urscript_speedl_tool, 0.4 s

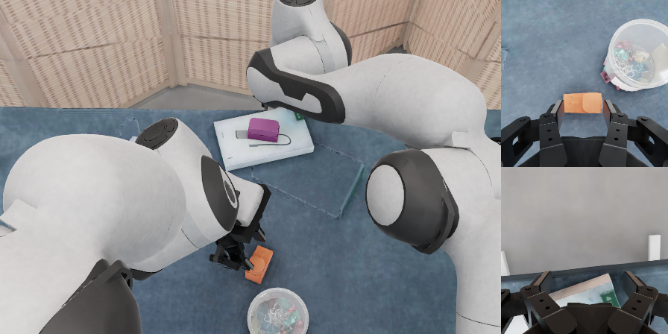R 80 999 696, 0 100 0, 99 0 -12, 84. L 2 922 339, 40 90 -16, -38 0 -92, 47. Camera 1011, 0 88 48, 100 0 0

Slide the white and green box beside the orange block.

speedl(in_tool([0.000, 0.000, 0.000, 0.00, 0.00, 0.00]), a=5) # right
rq_move(3) # right
speedl(in_tool([-0.023, -0.010, 0.020, -0.01, 0.00, 0.02]), a=5) # left
rq_move(1) # left
